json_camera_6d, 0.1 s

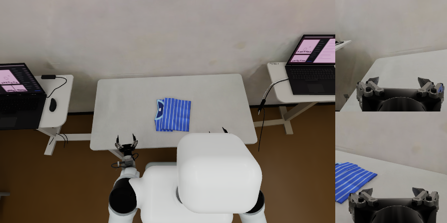R 317 121 1233, -21 -70 69, 95 -32 -4, 89. L -265 148 1183, -25 -71 66, 96 -9 26, 89. Camera 1316, -2 -41 -91
{"right": {"position": [0.317, 0.121, 1.233], "rotation": [-0.251, -0.640, -0.726, 0.946, -0.321, -0.044], "gripper": 0.089}, "left": {"position": [-0.265, 0.148, 1.183], "rotation": [0.125, -0.697, -0.706, 0.961, -0.091, 0.260], "gripper": 0.089}}

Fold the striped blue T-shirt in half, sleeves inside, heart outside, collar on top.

{"right": {"position": [0.317, 0.121, 1.233], "rotation": [-0.251, -0.640, -0.726, 0.946, -0.321, -0.044], "gripper": 0.089}, "left": {"position": [-0.262, 0.146, 1.186], "rotation": [0.137, -0.716, -0.685, 0.969, -0.048, 0.244], "gripper": 0.083}}
